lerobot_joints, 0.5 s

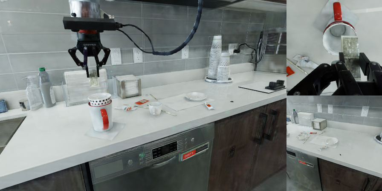R joints 26 21 7 -85 -6 113 38, 602 359 227, 10 1 -99, 8 100 2, 31. Camera 41 398 310, 88 -36 -31, -39 -92 -4
{"j1.pos": 25.8, "j2.pos": 21.3, "j3.pos": 7.2, "j4.pos": -85.1, "j5.pos": -5.9, "j6.pos": 112.7, "j7.pos": 37.8, "grip.pos": 35}

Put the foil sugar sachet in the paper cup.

{"j1.pos": 26.1, "j2.pos": 20.6, "j3.pos": 6.9, "j4.pos": -91.8, "j5.pos": -9.3, "j6.pos": 120.4, "j7.pos": 34.8, "grip.pos": 24}
